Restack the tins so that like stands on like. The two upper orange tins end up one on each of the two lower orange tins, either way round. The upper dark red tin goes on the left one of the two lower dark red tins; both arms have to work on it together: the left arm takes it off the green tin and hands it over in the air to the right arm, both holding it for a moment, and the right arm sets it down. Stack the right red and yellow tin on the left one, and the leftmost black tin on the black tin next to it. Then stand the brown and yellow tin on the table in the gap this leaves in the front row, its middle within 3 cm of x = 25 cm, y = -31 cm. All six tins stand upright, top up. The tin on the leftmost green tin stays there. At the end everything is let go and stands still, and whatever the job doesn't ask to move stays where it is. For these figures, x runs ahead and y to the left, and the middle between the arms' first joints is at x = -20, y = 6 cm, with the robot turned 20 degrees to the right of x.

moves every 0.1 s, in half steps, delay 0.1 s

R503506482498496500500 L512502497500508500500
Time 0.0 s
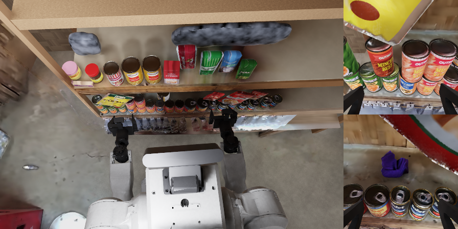C572 R557787352492535593600500508089e564778193 L436787345494535593600500507089e449778186

R508510466496492500500 L528502494500514500500
R513520445492488498500 L541502490498522502500
R520518431492486496500 L549504485496528502500
R513514437492486498500 L545502486498526502500
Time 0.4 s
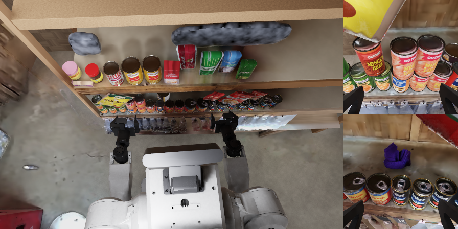C572 R559790345487539591599500514089e568775188 L441787344504536593600501496089e445777185

R514516435492486498500 L543504486498526502500
R514518433492486498500 L553504485498530500500
R513512443494488498500 L549502487498526500500
R511510453494490498500 L549502485498528502500
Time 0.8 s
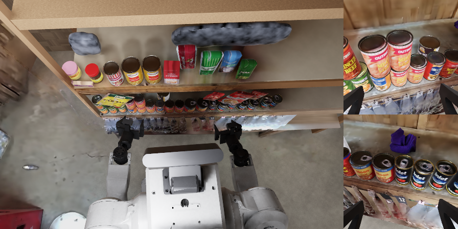C572 R562794333479545587597500523089e576768178 L450788341521538590597501477089e435775184

R506508460496490500500 L563502483496536502500
R503500478 L573504482496542502494
R500494494 L567504484498540504494
R498492502e484504499 L568502494498540504495
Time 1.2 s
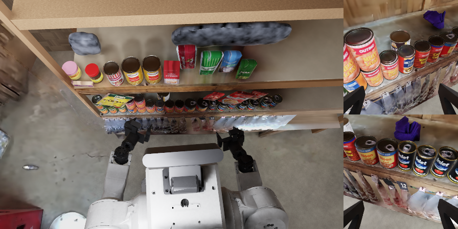C572 R564797326475548584596500528089e580763172 L464790336545542579587501451083e422774187

R498490504e480506501 L572506498498540504500
R498490504 L544502504500524502500
R498492504 L543502512500520502500
R498494504 L557506515498526504500
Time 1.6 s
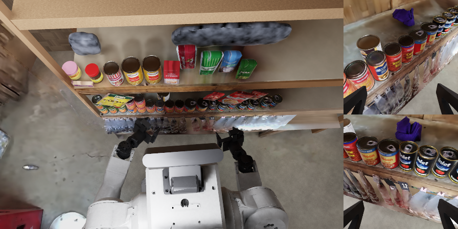C572 R563797326474548584596501528089e579763172 L475791336559544568575501434082e413775196

L562510509498526504500
L549500527502522504500
L552506533502522506500
Re480504499 L569510528498528504500
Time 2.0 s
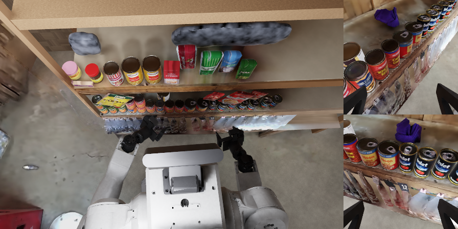C572 R563796326475547584596500529089e578763172 L486793337568546557564500423082e411777205

Re478504499 L564504538500524504492
L562506543502522506492
L562508547502520506500
L544502532500514502500
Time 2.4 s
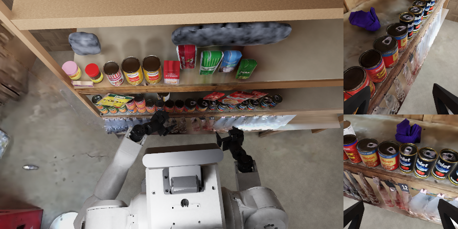C572 R563796326475547585596501528089e576764172 L499797342575550543549501413073e410780222

L544500536502514502500
L558504537502518504500
Re482504499 L572512540500520504500
Re480504499 L550494539502512500500
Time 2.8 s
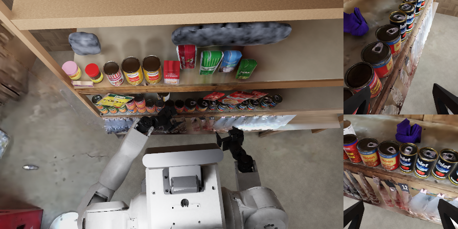C572 R563796326474547584596500529089e575764172 L508801347578554533538501408073e413781235

L548494539502512502500
L556504539500516504500
L570514540498520504500
L552496537502514500500
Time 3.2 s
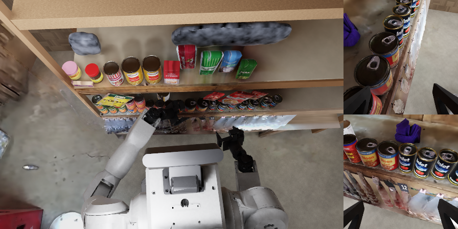C572 R563796326475547585596500528089e574764172 L517803353579556524529500404073e418781248

L552490537504514500500
Re482504499 L560500535502518502500
Re480504501 L570516540500520506500
L554498533502514502500
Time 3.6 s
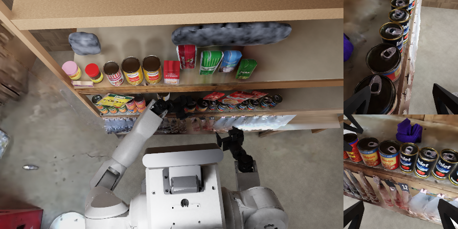C572 R563796326474547584596500529089e573764172 L527805360580558515519499402073e424780261

L552488533502512500500
L551494529502514500500
L549510527500514502500
L543500524500512502500
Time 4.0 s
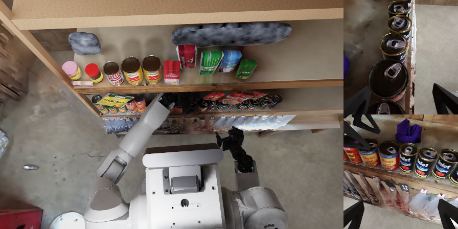C572 R563796326475547585596501528089e571765172 L535807365580560508510499401073e430778271

Re482502501 L539494520502510500500
Re480504501 L529492514502506500500
L524496509502506500500
L522500505500506500500
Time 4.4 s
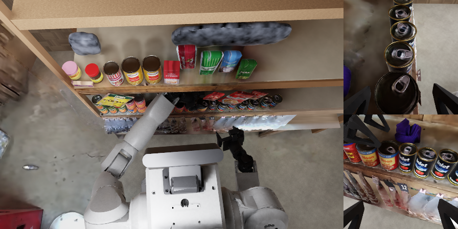C572 R563796326475547585596500528089e569765172 L540806369580560504505499400073e435776278

L522500507500506500500
L524496507502506500500
L524494507502506500500
Re484502501 L524496507502506500500
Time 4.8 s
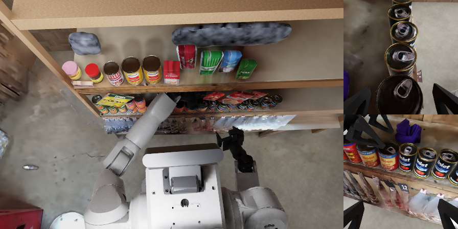C572 R563796326475547585596501528089e569765172 L542808370579561501503499400073e437775281

Re484502501 L520496503
L514494501
L512494497
L510496497
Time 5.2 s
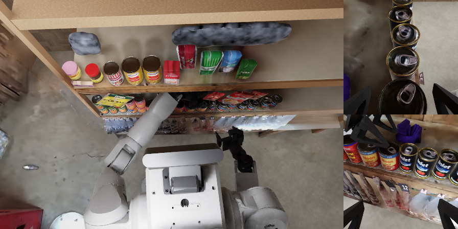C572 R563796326474547585596501529089e567765172 L544808371579561500501499400073e439774282

L508496498
L506496500
hold
hold
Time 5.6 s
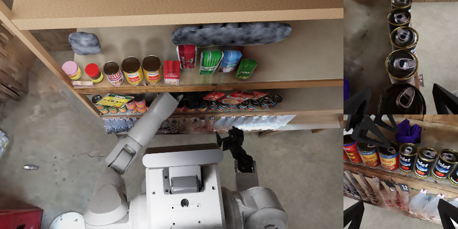C572 R563796326475547585596501528089e567765172 L545807371579561500500500400073e439774282

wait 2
Re528494498
Re558488497
Re580484496
Re582482498
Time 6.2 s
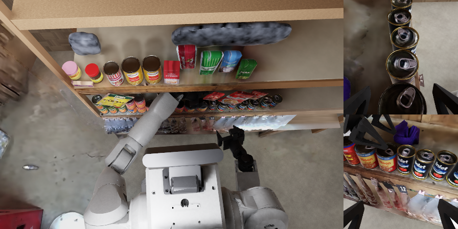C572 R564795327475547585596500528089e573765173 L545807371579561500500500400073e440774283

R498502496e582478500
Re588476505
Re596474509
Re597472513
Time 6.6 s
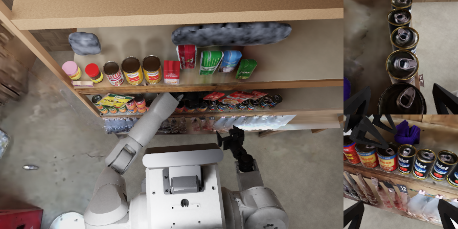C572 R564796327475547585596500528089e585762173 L545807371579561500500500400073e440774283

Re597470517
Re597468521
Re597466525
Re595464529
